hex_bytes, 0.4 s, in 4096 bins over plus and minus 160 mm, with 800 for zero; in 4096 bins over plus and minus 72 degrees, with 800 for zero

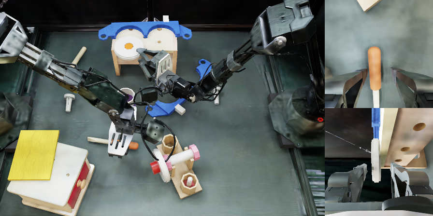R -54 727 668, -76 2 65, 2 100 0, 39. L -100 839 419, 1 100 1, -18 1 -98, 41. Camera 857, 2 84 55, 100 -2 0

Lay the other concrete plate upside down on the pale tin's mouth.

8058057FA8008008005DA801800801800800800560
